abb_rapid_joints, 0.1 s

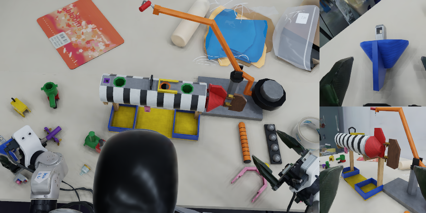R joints 26 -63 -10 3 87 -34 71, 208 -258 191, 68 70 21, 71 -70 0, 81. L joints -8 29 13 -17 -39 43 63, 254 373 39, 42 82 -38, 77 -55 -33, 81. Camera -101 -28 893, 50 1 -87, 3 -100 0
T_ROB_R: MoveAbsJ [25.8,-62.8,-10.1,3.5,87.2,-34.4,71.0], vmax, fine, tool0;
T_ROB_R: g_MoveTo 80.8;
T_ROB_L: MoveAbsJ [-8.5,28.5,13.3,-17.3,-39.0,43.3,63.3], vmax, fine, tool0;
T_ROB_L: g_MoveTo 80.7;

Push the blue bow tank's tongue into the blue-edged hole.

T_ROB_R: g_MoveTo 81.8;
T_ROB_L: MoveAbsJ [-9.7,29.7,14.4,-13.3,-38.7,41.7,60.8], vmax, fine, tool0;
T_ROB_L: g_MoveTo 81.8;
